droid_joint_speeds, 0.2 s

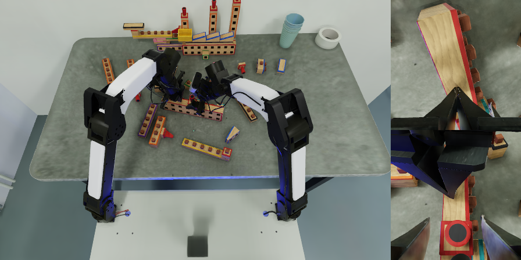R joints 29 119 88 -23 -31 -37, 412 20 77, 17 68 -71, 97 -25 0, 52. L joints -26 127 114 -65 10 -87, 418 62 76, 6 -25 -97, 86 -47 18, 0. Camera -125 -9 823, 48 1 -88, -1 -100 -1

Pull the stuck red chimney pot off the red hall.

[0.00, 0.00, 0.02, -0.02, 0.00, 0.00, 0.42, 0.01, 0.03, 0.04, -0.04, 0.00, 0.01, 1.00]
